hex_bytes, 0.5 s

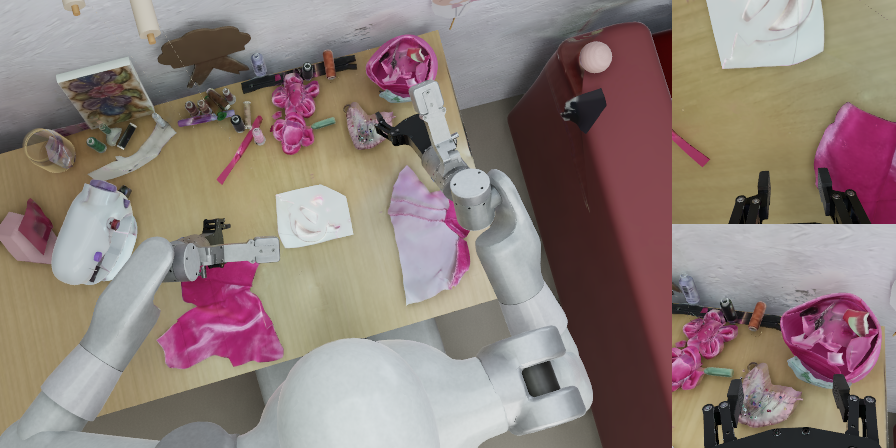R 109 1297 359, -37 59 72, 89 2 45, 71. L -213 1413 146, 20 95 25, 9 24 -97, 39. Camera 1484, 0 99 12, 100 0 0

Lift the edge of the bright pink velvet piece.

8008008008008008000008BF91F91D5F8712C1292D
